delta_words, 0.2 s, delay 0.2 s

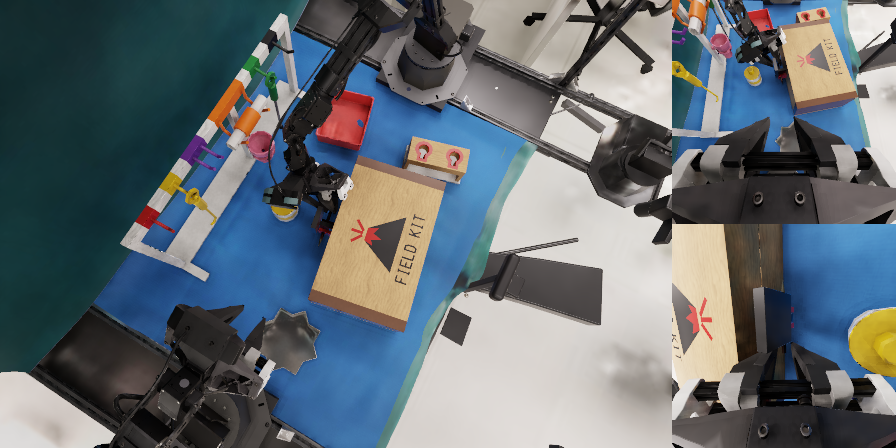R -11 844 257, 32 82 -47, -83 48 28, 18. L -128 610 13, 35 70 62, 87 -1 -49, 33. Camera 891, 0 97 25, 100 0 0

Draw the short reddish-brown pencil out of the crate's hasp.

R right 1 down 2 tipaway 0 close 18 L right 0 tipaway 0 open 1
